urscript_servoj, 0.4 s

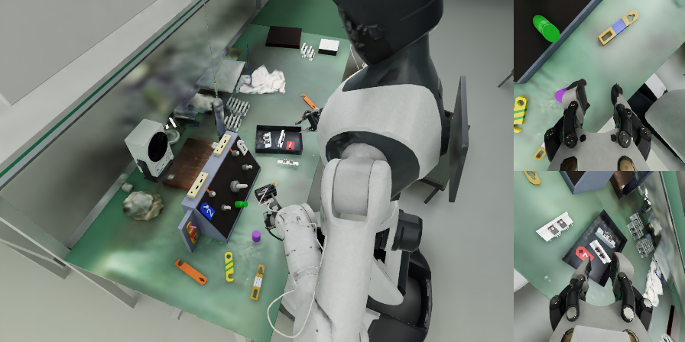R joints -37 14 -21 -131 -76 22 -3, 260 -289 128, 72 41 -57, 70 -46 55, 35. L joints 102 -28 -47 -136 56 19 -37, 199 138 80, 38 -42 -82, -64 -76 9, 42. Camera 48 628 995, 26 -56 -79, -91 -41 0
servoj([-0.6441, 0.2372, -0.3628, -2.2884, -1.3261, 0.3876, -0.0539]) # right
rq_move(181) # right
servoj([1.7727, -0.4874, -0.8280, -2.3765, 0.9707, 0.3231, -0.6460]) # left
rq_move(165) # left

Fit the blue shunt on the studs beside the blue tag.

rq_move(180) # right
servoj([1.5227, -0.6607, -0.6900, -2.3260, 1.1440, 0.1102, -0.9721]) # left
rq_move(168) # left
